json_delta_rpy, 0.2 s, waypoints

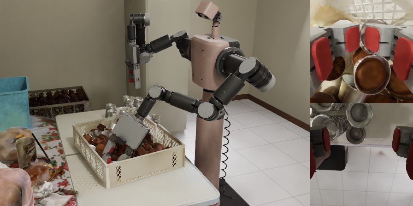R 332 -416 217, -2 1 -100, 1 -100 -1, 106. L 668 254 46, 55 -3 -83, 49 -80 35, 10. Camera 955 1675 886, -32 -88 -34, -94 34 0

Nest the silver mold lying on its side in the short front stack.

{"right": {"position": {"x": 0.1, "y": 0.1, "z": 0.1}, "rotation": {"roll": -0.1, "pitch": 0.0, "yaw": 0.0}}, "left": {"position": {"x": -1.7, "y": 0.7, "z": 9.2}, "rotation": {"roll": -0.1, "pitch": -0.1, "yaw": -0.1}}}
